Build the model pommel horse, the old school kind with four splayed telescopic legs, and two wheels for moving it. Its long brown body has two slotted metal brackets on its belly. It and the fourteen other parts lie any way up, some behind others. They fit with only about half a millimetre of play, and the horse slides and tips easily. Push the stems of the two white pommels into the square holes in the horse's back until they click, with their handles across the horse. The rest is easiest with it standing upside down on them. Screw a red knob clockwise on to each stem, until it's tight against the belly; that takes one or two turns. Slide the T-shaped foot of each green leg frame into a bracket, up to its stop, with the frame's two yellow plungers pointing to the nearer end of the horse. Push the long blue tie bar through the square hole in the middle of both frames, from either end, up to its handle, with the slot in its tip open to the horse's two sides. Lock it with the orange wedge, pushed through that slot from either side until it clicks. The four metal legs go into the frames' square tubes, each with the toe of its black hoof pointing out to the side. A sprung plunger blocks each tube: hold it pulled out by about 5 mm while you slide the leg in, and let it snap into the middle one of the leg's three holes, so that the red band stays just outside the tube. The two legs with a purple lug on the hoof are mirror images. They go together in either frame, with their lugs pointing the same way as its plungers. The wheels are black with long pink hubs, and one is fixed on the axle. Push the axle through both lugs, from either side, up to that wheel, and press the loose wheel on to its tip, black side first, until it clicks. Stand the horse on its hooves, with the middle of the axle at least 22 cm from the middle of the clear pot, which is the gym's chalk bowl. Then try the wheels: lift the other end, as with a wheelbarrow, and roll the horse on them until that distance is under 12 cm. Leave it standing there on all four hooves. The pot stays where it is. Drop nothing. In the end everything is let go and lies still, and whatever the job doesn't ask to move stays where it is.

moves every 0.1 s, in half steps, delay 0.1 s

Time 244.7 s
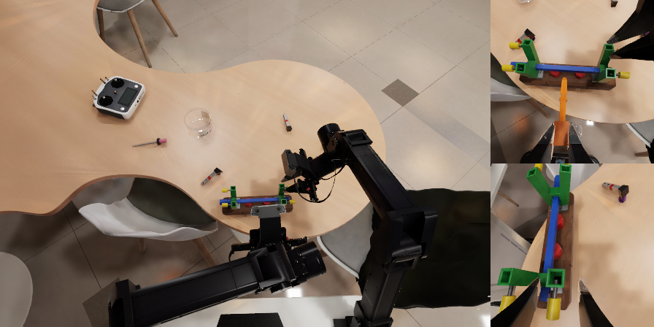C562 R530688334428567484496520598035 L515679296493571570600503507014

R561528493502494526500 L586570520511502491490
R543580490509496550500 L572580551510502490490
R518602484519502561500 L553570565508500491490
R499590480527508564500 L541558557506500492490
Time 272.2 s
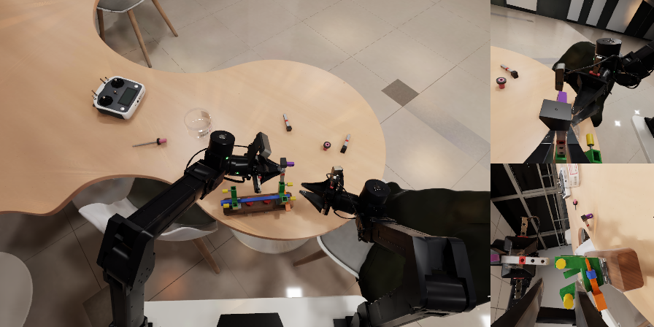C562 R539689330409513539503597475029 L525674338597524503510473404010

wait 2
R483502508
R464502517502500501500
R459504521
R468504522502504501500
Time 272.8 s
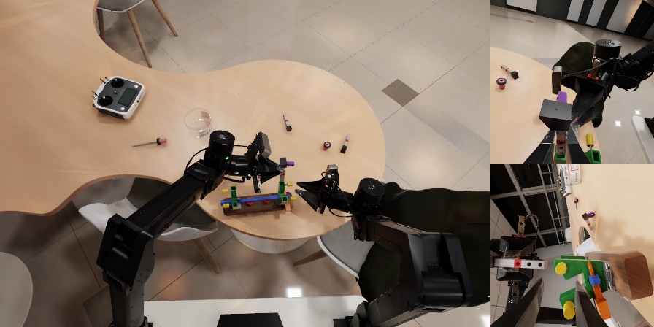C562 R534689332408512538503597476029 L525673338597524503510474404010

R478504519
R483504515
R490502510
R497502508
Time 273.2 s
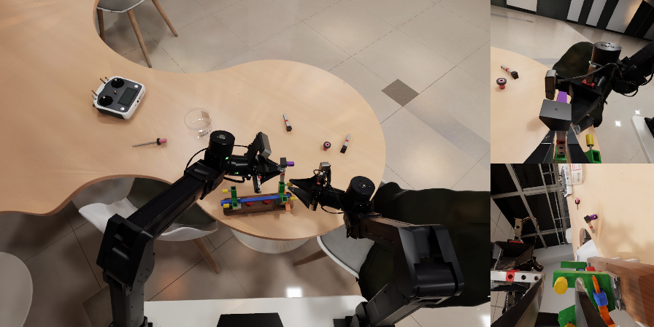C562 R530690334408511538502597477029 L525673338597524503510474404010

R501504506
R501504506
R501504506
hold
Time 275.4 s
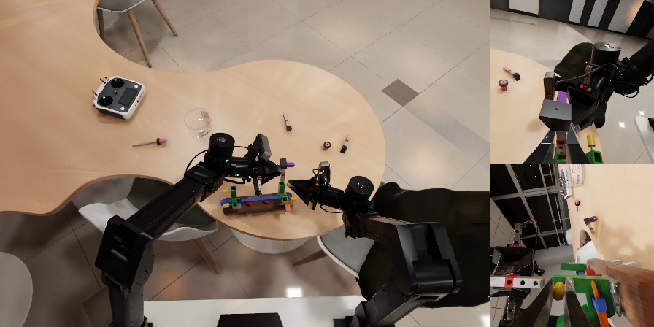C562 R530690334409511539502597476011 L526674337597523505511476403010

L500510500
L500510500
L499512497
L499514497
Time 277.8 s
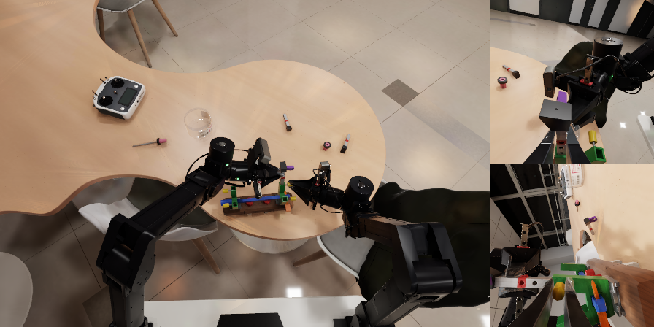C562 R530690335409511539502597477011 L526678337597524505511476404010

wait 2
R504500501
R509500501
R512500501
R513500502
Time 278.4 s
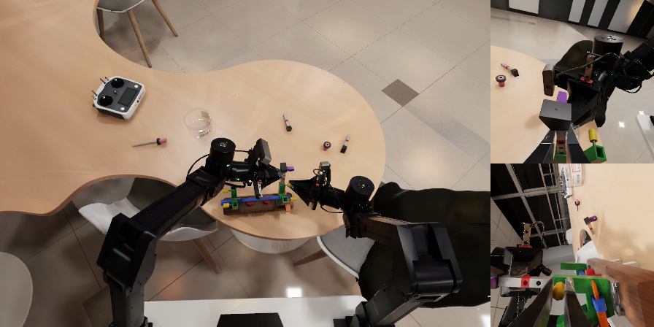C562 R531690334408511539502597476011 L526678336597524505511476404010

R511500502
R508500503
R504502501 L499496502
R504502501 L499496502
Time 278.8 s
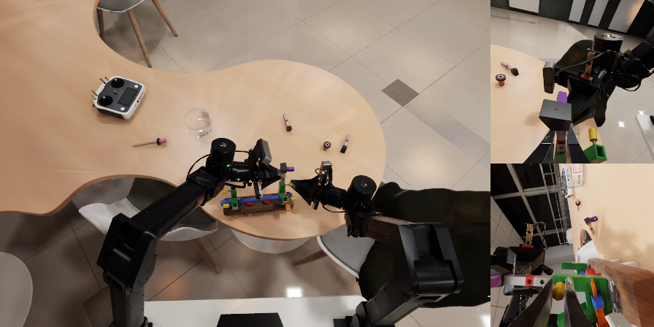C562 R532690335408511539502597477011 L526678336597524505511475404010

R503502502 L499496502
R502502501 L499496502
hold
hold
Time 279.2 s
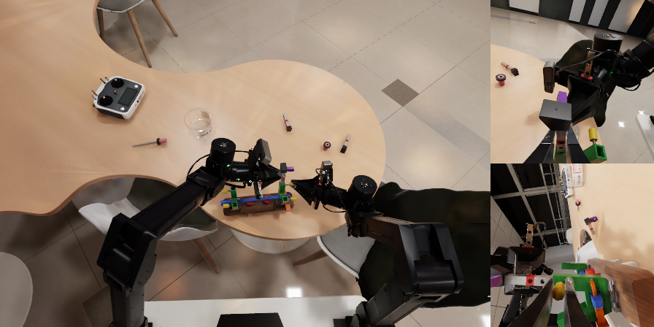C562 R532690335408511539502597477011 L526678336597524505511476404010

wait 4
L499506497
L501516496
L501520496
L501522496
L501524496
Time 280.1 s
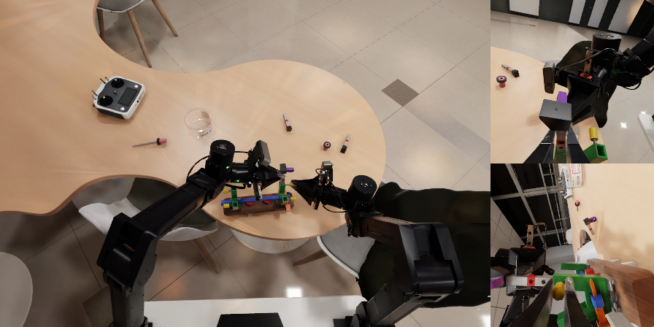C562 R532690335409511539502597477011 L526678336597522506511478403010

L502526494
L501524496495500504491
L502520497495500504491
L502518497493500503491
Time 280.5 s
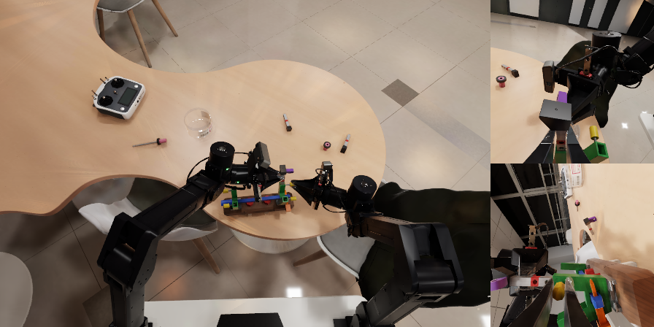C562 R532690335409511539502597476011 L526679336597522506511479403010

L501518498493500503491
L502518497493500503491
L499512497
L499508497
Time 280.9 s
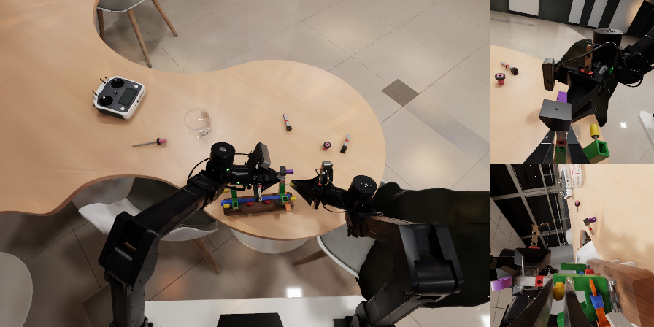C562 R532690335409511539502597477011 L526681336597523506511477403010

L501506498
L501504498
hold
hold
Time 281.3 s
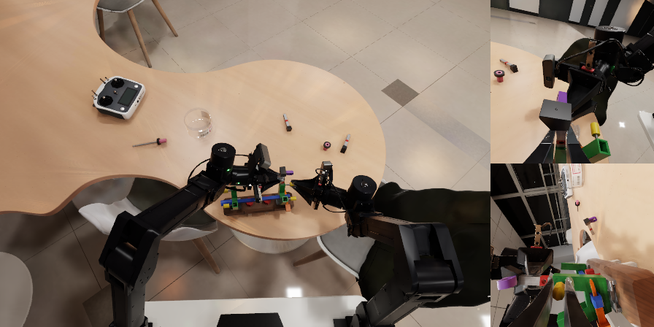C562 R532690335409511539502597477011 L526682336597523505511476404010

hold
R500500500500502500514
R500500500500502500513
R500502500500500500510
R502504501
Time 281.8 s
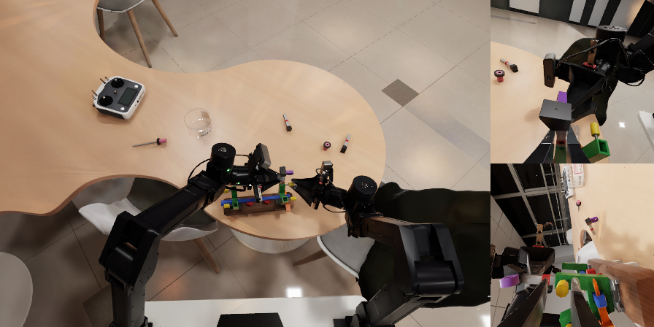C562 R532689335409510539502598478022 L526682336597523506511476404010

R502504501
R500506500
R500506500 L501500498
L501502498
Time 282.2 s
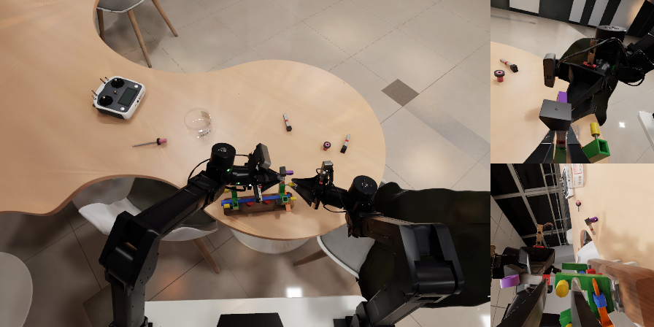C562 R532690335409511539502597477022 L526682336597523506511476404010

L501504498
L501504498
L501504498
L501504498
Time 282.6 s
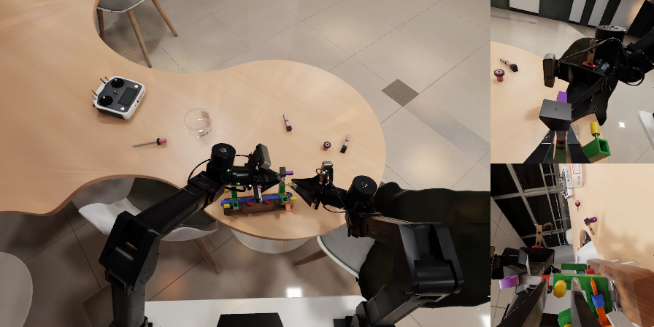C562 R532690335409511539502597477022 L526682335597523506511476404010

L501506498
L500506500
L501504498
L501504498
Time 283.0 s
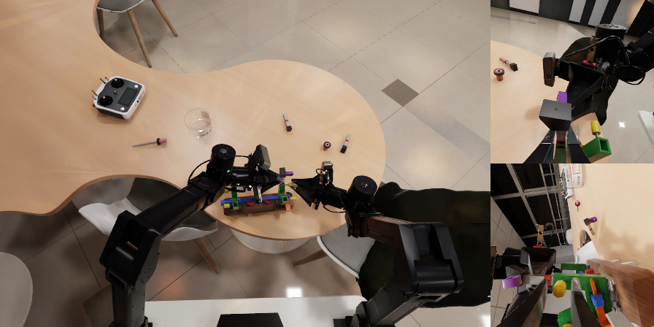C562 R532690335409511539502597477022 L526683335597523506511476404010

hold
hold
hold
hold
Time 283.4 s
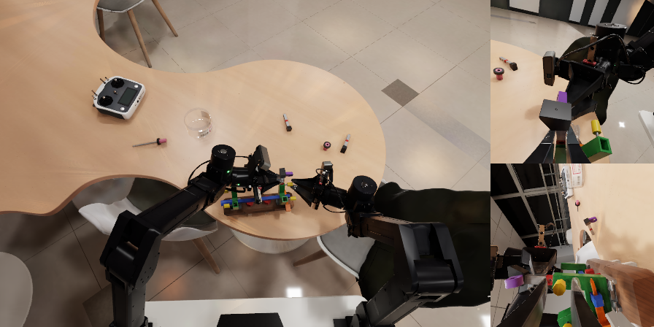C562 R532690335409511539502597477022 L526684335597523506511476404010

L500500500502500501518
L500500500502500501518
L500500500500500500515
hold
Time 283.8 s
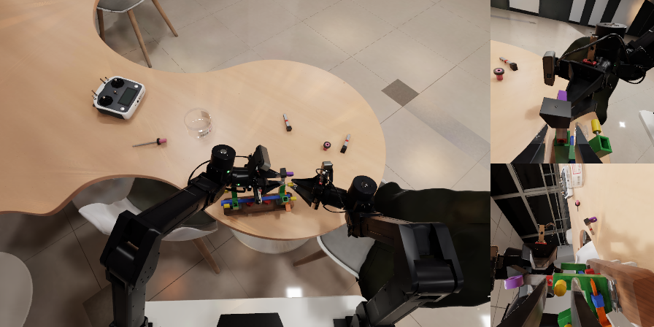C562 R532690335409511539502597477022 L526684335597523506511476404026

hold
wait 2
R528494495506502495500 L470494501
R558490489512504489500 L440486503499498502500
R548486511530508467500 L436494541496484517500
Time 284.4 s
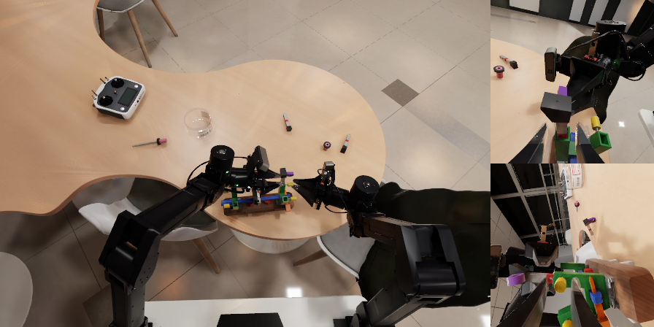C562 R536689334409512540504598479022 L523684335597524506512475404027

R521490533544510450500 L453506577495472533500
R507492539551508433500 L453528587491464549500
R512498532549506424500 L438546581485462558500
R517496514546496418500 L416554564482462565500
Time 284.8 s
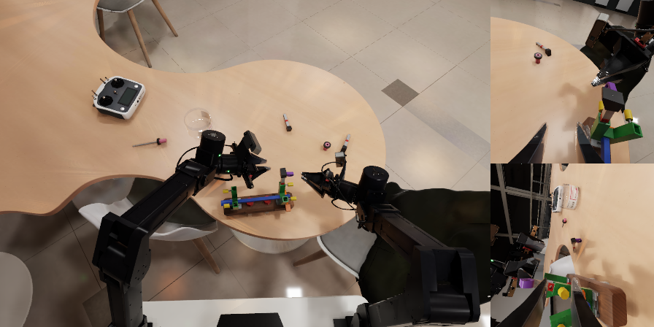C562 R541686340420530551539592508022 L513685351585548523538478410027

R521498502541490414500 L402554547482466570500
R525496485537480414500 L386556522478474575500
R529494476532474413500 L372560503476478578500
R533492462527468414500 L367554482473484579500
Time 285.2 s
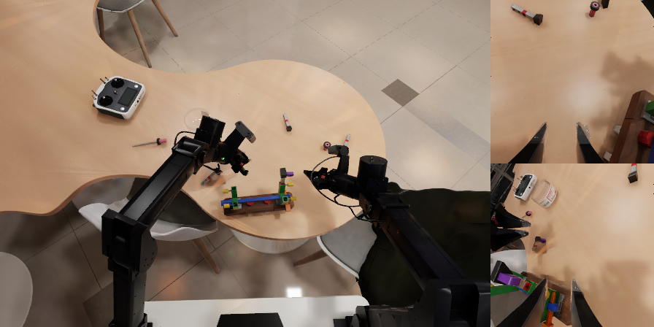C562 R544684339437555554576555533022 L494694359550582530561491421027

R534490453523466416500 L368542470474488577500
R533492452516466431500 L384530464477494566500
R530492455511470442500 L397526466479498556500
R525494464506476456500 L439532480485500533500
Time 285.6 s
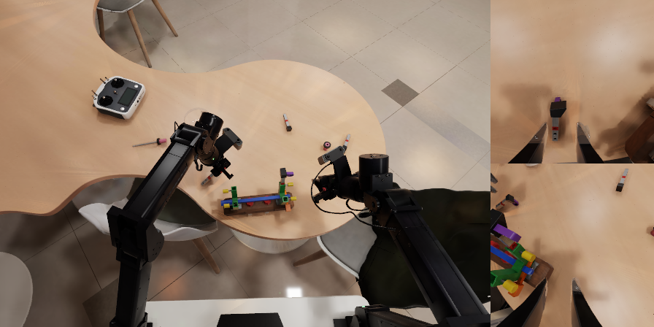C562 R550681332454573551583514555022 L474701354510598519565508425027

R519492469504480466500 L471540493493500514500
R512496482501490481500 L491528499
R507498490500496490500 L496510499
R502500497 L497498501
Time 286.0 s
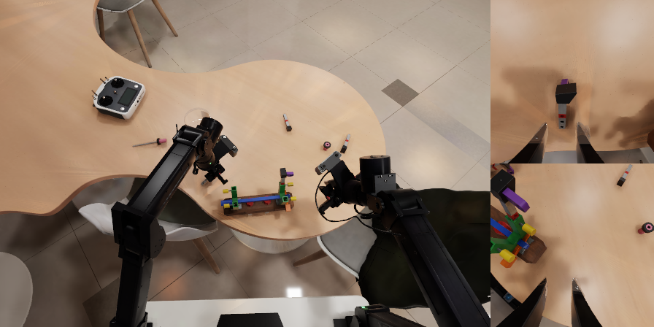C562 R552680328461578548579502562022 L471706354505599516565509424027

L496498499
L494498498
L495498497
L495498497
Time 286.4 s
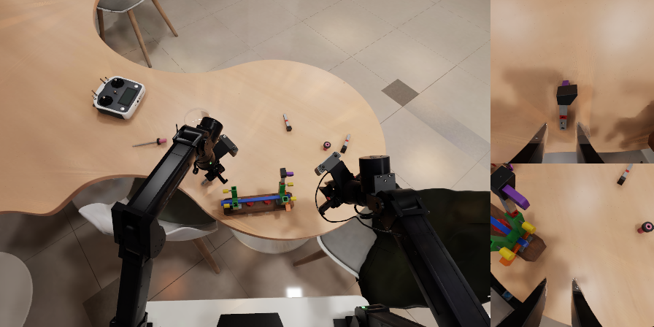C562 R552680328461579548578501562022 L470706354505599516565509424027

L497500498
hold
hold
hold
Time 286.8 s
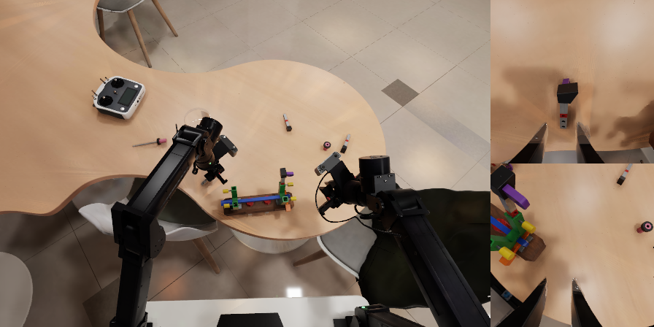C562 R552680328462579548578500562022 L470706354504599516565509424027

hold
L501516503
L501534506
L502542508500502500500
L502542511
L502538508
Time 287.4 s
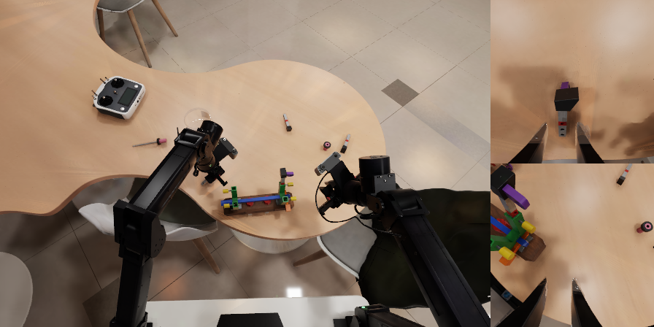C562 R552680328462579548578500562022 L470712354504599516564509424027

L503534507
L503528507
L504524505
L502516504
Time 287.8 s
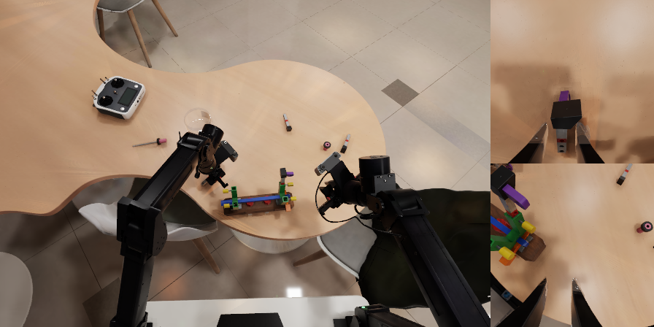C562 R552680328462579548578500562022 L470717355504599516564509424027

L501510503
L502506501
L502506501
L502506501
L502506501
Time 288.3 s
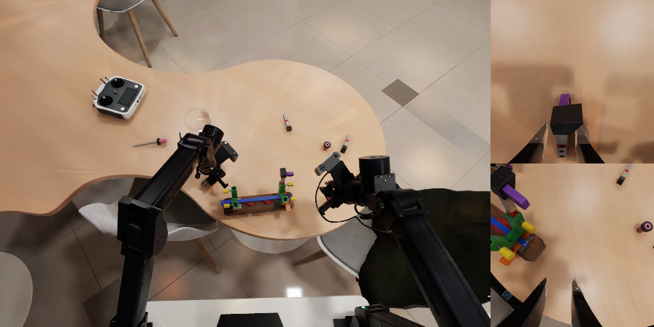C562 R552680328462579548578501562022 L470717355504599516564509424027

hold
hold
hold
L501500498498500499472
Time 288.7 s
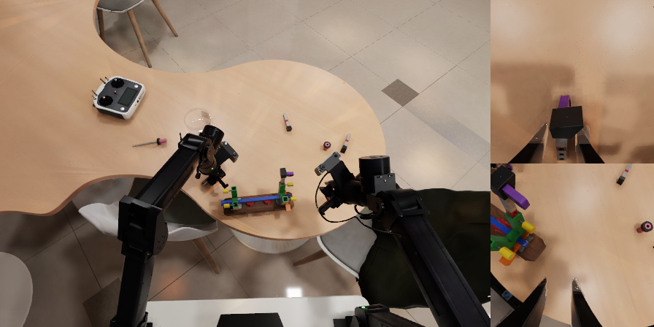C562 R552680328462579548578501562022 L470718355504599516564509424027

L501500498498500499472
L501500498498500499485
L500498500498500499491
L500498500500500500491
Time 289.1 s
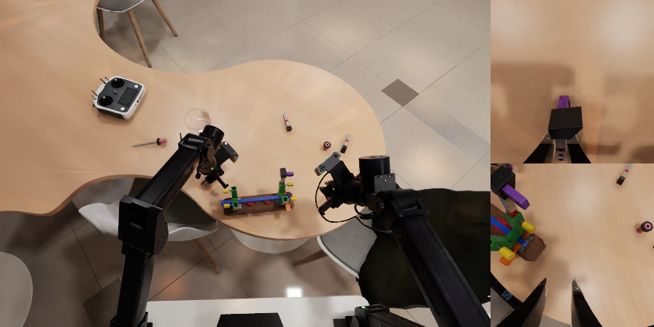C562 R552680328462579548578501562022 L470718355505599515564509424010

L498498499500500500491
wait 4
R500500500500500500508 L497476493
R500500500500500500508 L496452485
R500500500500500500505 L494440484
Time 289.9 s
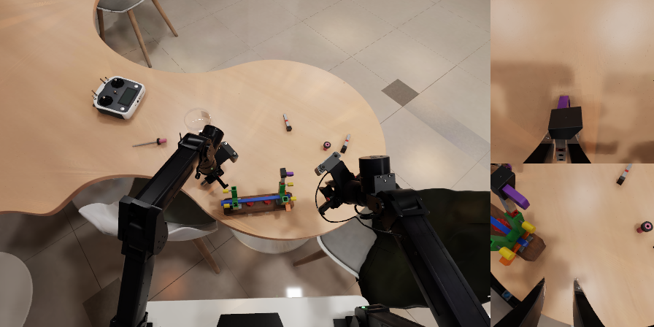C562 R552680328462579548578501562027 L470716354504599514564508424010

L497442486
L508454488503502495491
L520456489506504492491
R491508503509482501500 L555448494515510479491
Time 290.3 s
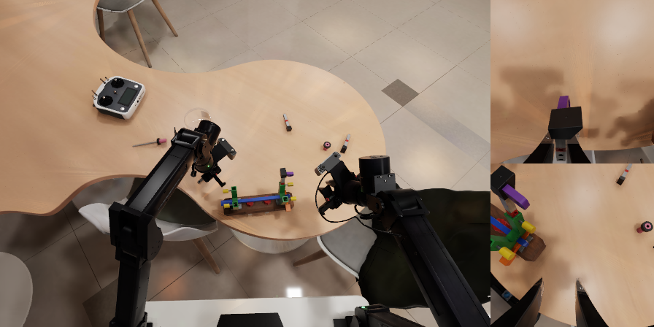C562 R552680328462579548578501562029 L470706352506598516564508424010

R481516506518464502500 L584442497523514467491
R471522507532444503500 L612426496530520455491
R466524508541434504500 L623414494534522450491
R465520505549430502500 L622402484533526448491
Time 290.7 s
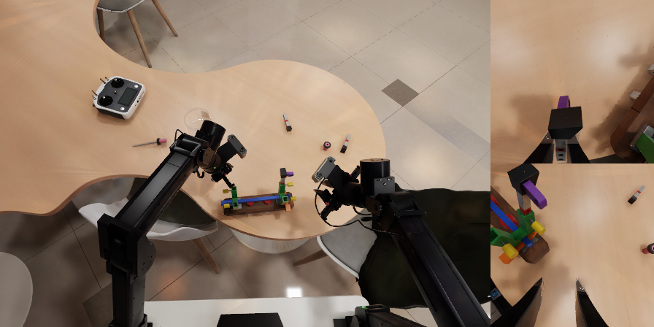C562 R549684328448571547559491580029 L487694349531591528556507418010

R466516501554430503500 L618398476533528448491
R471510493560434504500 L608394462532530449491
R475508488563436504500 L604390454532532449491
R478504483565442503500 L598390441532536446491
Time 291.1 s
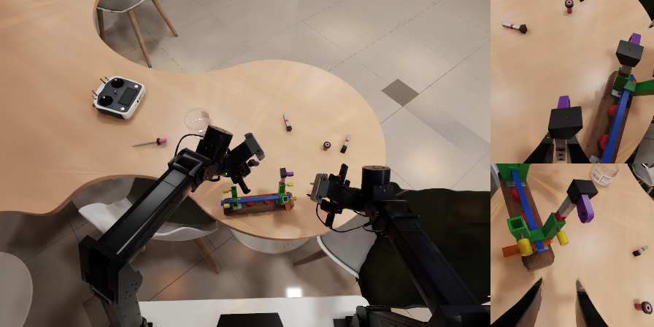C562 R544688328428555543525462589029 L506677341562571535542507410010

R480502479565446503500 L595394432532538446491
R484498477562454506500 L593430428530538448491
R488498475556460507500 L593464428529540450491
R490498476547468505500 L575506433525536456491
